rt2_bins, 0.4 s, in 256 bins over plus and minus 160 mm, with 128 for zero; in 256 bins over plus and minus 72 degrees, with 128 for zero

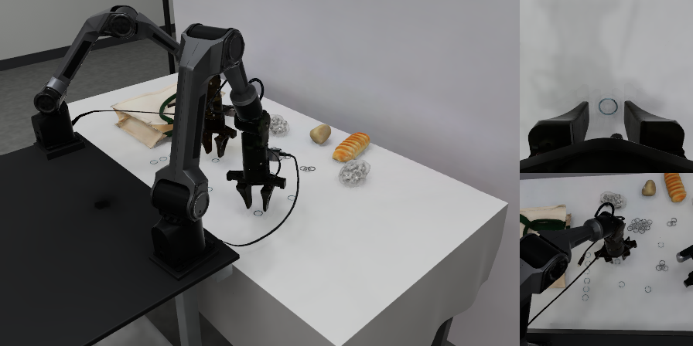R 265 -216 35, 2 -4 -100, -49 87 -5, 36. L 347 67 36, 0 -1 -100, -31 95 -1, 37. Camera -383 -967 727, 56 64 -52, 75 -66 0

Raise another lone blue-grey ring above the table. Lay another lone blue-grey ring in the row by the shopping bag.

0 128 128 123 128 128 128 160 128 128 122 128 128 128 160
